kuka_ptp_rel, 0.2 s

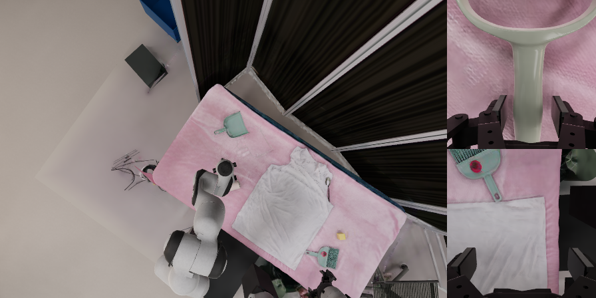R joints -1 -40 -1 -154 -1 112 45, 324 -260 306, -3 -1 -100, -100 2 3, 85. L joints 7 23 7 -135 -4 159 100, 496 381 27, 2 2 -100, -79 61 0, 42. Camera 486 376 1465, 7 5 -100, 59 -81 0

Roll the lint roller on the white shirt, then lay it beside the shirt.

L: PTP_REL {A1 -0.11, A2 0.04, A3 0.12, A4 0.11, A5 0.10, A6 -0.24, A7 -0.02}
L: GRIP(63.7)
